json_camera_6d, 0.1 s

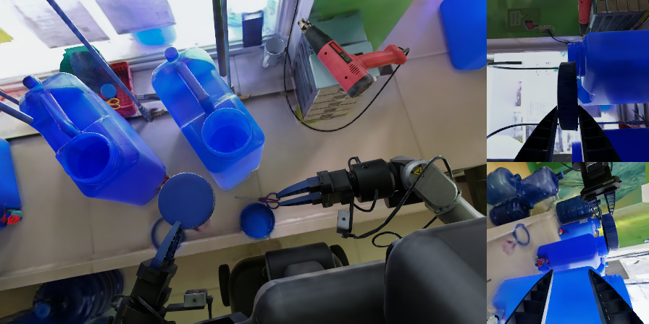R 94 85 684, -96 24 15, -25 -46 -85, 48. L -137 134 594, 34 -91 23, 0 24 97, 26. Camera 1022, 0 -23 -97
{"right": {"position": [0.094, 0.085, 0.684], "rotation": [0.135, 0.852, -0.507, -0.254, -0.464, -0.848], "gripper": 0.048}, "left": {"position": [-0.137, 0.134, 0.594], "rotation": [0.940, 0.332, -0.085, 0.003, 0.241, 0.970], "gripper": 0.026}}

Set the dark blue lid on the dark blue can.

{"right": {"position": [0.101, 0.108, 0.731], "rotation": [0.032, 0.765, -0.643, -0.391, -0.583, -0.712], "gripper": 0.042}, "left": {"position": [-0.195, 0.117, 0.581], "rotation": [0.933, 0.353, -0.068, -0.023, 0.246, 0.969], "gripper": 0.000}}
